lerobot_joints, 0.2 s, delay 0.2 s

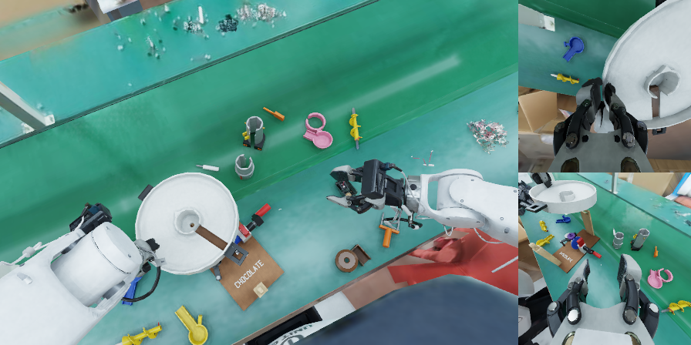R joints -7 18 -19 -131 -32 -21 -8, 322 -229 246, 58 74 -34, 79 -62 0, 51. L joints -62 -63 64 -121 -96 38 -13, 361 198 240, 16 2 -99, 28 -96 3, 4. Camera 216 4 910, 29 -14 -95, -44 -90 0
{"right_j1.pos": -6.7, "right_j2.pos": 17.8, "right_j3.pos": -18.8, "right_j4.pos": -130.6, "right_j5.pos": -32.3, "right_j6.pos": -21.3, "right_j7.pos": -8.3, "right_grip.pos": 43, "left_j1.pos": -62.1, "left_j2.pos": -62.9, "left_j3.pos": 64.5, "left_j4.pos": -120.9, "left_j5.pos": -95.8, "left_j6.pos": 37.7, "left_j7.pos": -12.8, "left_grip.pos": 3}

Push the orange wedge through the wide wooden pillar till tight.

{"right_j1.pos": -6.7, "right_j2.pos": 17.8, "right_j3.pos": -18.8, "right_j4.pos": -130.6, "right_j5.pos": -32.3, "right_j6.pos": -21.3, "right_j7.pos": -8.3, "right_grip.pos": 43, "left_j1.pos": -58.5, "left_j2.pos": -64.6, "left_j3.pos": 62.7, "left_j4.pos": -125.8, "left_j5.pos": -90.5, "left_j6.pos": 32.7, "left_j7.pos": -13.0, "left_grip.pos": 0}
